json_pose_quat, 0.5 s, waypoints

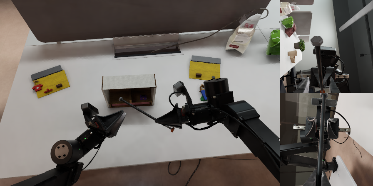R 358 -69 249, -2 97 -23, 13 -22 -97, 6. L 392 48 230, 51 -82 26, -13 22 97, 25. Camera 164 0 748, 51 -3 -86, -6 -100 0
{"right": {"position": [0.358, -0.069, 0.249], "rotation": [0.621, -0.781, -0.056, -0.033], "gripper": 0.006}, "left": {"position": [0.392, 0.048, 0.230], "rotation": [0.764, 0.584, 0.171, 0.218], "gripper": 0.025}}

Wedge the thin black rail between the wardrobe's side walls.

{"right": {"position": [0.357, -0.069, 0.251], "rotation": [0.624, -0.779, -0.057, -0.032], "gripper": 0.000}, "left": {"position": [0.407, 0.015, 0.239], "rotation": [0.761, 0.582, 0.176, 0.224], "gripper": 0.026}}
